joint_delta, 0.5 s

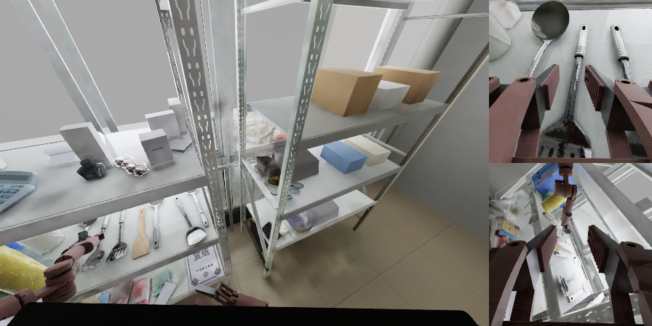R joints -106 101 39 -77 143 22 141, 199 126 225, 27 96 -3, 52 -12 85, 37. L joints -61 -73 98 -91 46 44 -94, 457 714 58, 63 48 -61, 54 -84 -10, 31. Torso joints 406. Base. Camera 58 -1 811, 79 1 -61, 1 -100 0

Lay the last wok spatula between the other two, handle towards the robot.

R500500500500500500500502 L266275560653690729532501 B500500499
